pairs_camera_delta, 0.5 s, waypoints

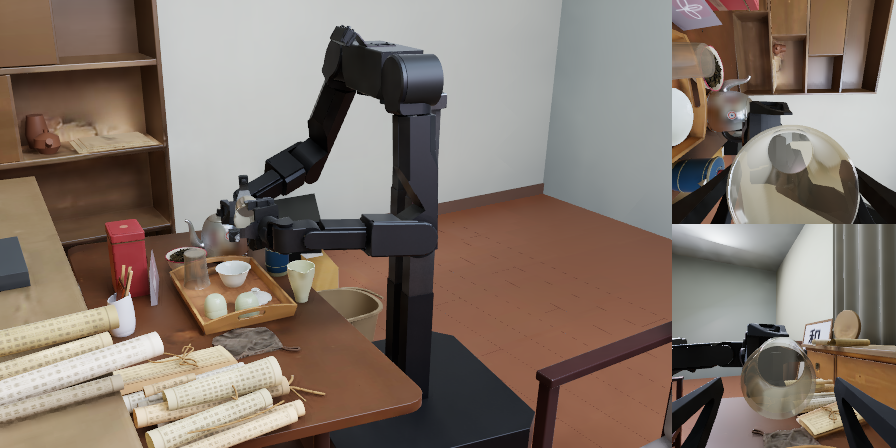R -235 -43 1843, 16 -12 -98, -98 6 -17, 88. L -218 -17 1756, -59 -28 76, 0 -94 -35, 76. Base. Camera 838, 0 -94 -34

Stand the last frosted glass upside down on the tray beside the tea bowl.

R: position x=+8 y=+11 z=-36 rotation rx=-0.5 ry=-0.1 rz=-0.2 grip=+1 | L: position x=+0 y=+0 z=+0 rotation rx=-0.1 ry=+0.0 rz=-0.1 grip=-14 | base forward=+0 left=+0 turn_left=+0.0
